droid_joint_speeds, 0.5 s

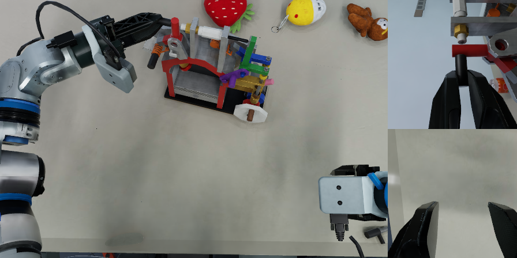R joints -35 -127 53 -15 37 -19 53, 182 -281 117, 22 24 -94, 97 3 24, 50. L joints -72 45 -24 50 31 -60 -14, 418 18 250, 45 -89 0, 0 0 -100, 11. Camera 80 -42 663, 36 0 -93, 0 -100 0

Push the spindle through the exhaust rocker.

[-0.13, -0.01, 0.31, -0.01, -0.55, -0.05, -0.10, 0.39, 0.00, 0.00, 0.00, 0.00, 0.00, 0.00, 0.00, 1.00]
